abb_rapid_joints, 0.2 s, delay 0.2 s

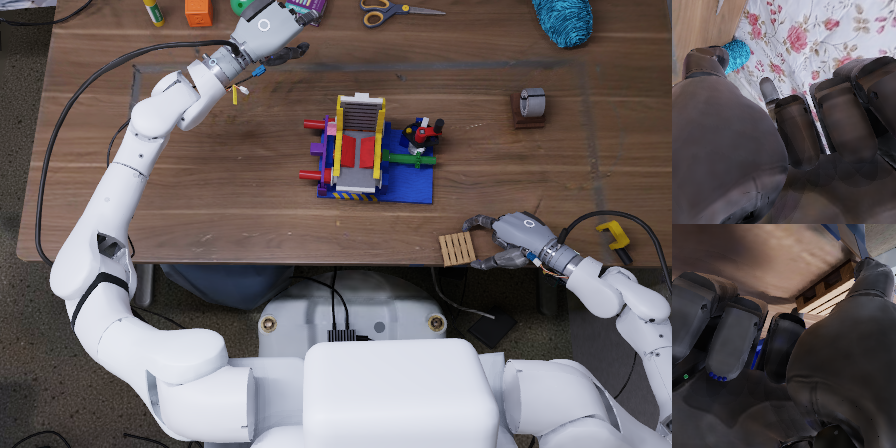R joints -94 -55 8 -97 -24 41 6, 315 -245 13, -6 50 -86, -99 -12 0, 63, tips -64 -133 232, -64 -209 232, -25 -142 130, -7 -151 124, 12 -154 121. L joints 17 49 43 -84 49 -26 16, 673 89 262, 55 -38 -74, 62 -41 67, 36, tips -55 142 227, -56 188 228, -20 146 129, -1 148 123, 18 153 118. Camera -14 54 1279, 29 -1 -96, -2 -100 0
T_ROB_R: MoveAbsJ [-94.2,-55.5,7.6,-97.3,-23.8,41.2,5.5], vmax, fine, tool0;
T_ROB_R: g_MoveTo 62.7;
T_ROB_R: Set_thumb [-64.3,-132.9,231.8];
T_ROB_R: Set_index [-63.7,-208.5,231.7];
T_ROB_R: Set_middle [-25.3,-141.9,130.5];
T_ROB_R: Set_ring [-7.0,-150.5,123.6];
T_ROB_R: Set_little [12.2,-154.5,120.9];
T_ROB_L: MoveAbsJ [16.9,49.0,42.6,-84.4,49.5,-25.8,16.4], vmax, fine, tool0;
T_ROB_L: g_MoveTo 36.2;
T_ROB_L: Set_thumb [-54.7,142.4,227.4];
T_ROB_L: Set_index [-55.5,188.4,227.7];
T_ROB_L: Set_middle [-20.4,145.6,129.1];
T_ROB_L: Set_ring [-1.0,148.5,123.3];
T_ROB_L: Set_little [18.1,153.2,118.4];

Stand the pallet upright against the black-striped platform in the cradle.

T_ROB_R: MoveAbsJ [-96.3,-56.2,9.9,-99.7,-22.1,40.3,6.6], vmax, fine, tool0;
T_ROB_R: g_MoveTo 19.9;
T_ROB_L: g_MoveTo 37.8;
T_ROB_L: Set_thumb [-54.7,143.0,227.4];
T_ROB_L: Set_index [-55.3,187.8,227.7];
